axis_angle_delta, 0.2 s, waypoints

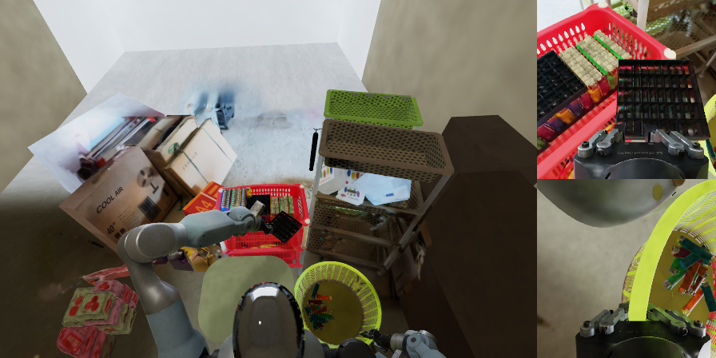R 166 -403 407, 35 39 -85, 61 59 53, 17. L 558 -20 697, 39 -38 -84, -70 -71 0, 25. Camera -97 -11 1725, 69 -1 -73, -4 -100 -3

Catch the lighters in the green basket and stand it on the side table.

right position: 0.8 -1.8 5.4; rotation: -0.54 0.82 -0.19 0.6; gripper: 0.0
left position: 5.2 -2.1 -0.6; rotation: -0.02 -0.02 1.00 23.9; gripper: 0.0
